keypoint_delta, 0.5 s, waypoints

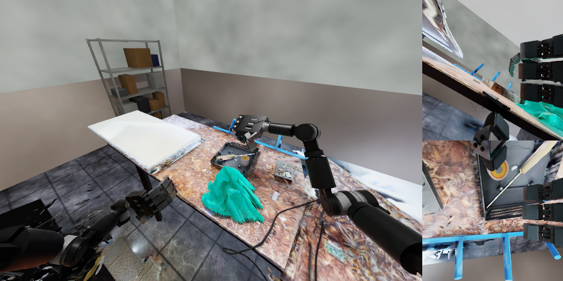R 208 452 648, 46 87 17, 18 10 -98, 57, tips -110 -60 135, -119 -125 137, -95 -144 136, -70 -161 128. L -191 591 441, 47 19 86, 39 -92 -1, 46, tips -109 64 132, -111 116 132, -87 135 133, -63 153 125. Base. Camera 601, 0 55 83, 100 0 0

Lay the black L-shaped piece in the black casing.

R499500501502501494500499503t500500500i500501500m501501500r500501500 L501499504495512501506486501t500503498i509488496m509488496r508488496 B500500500
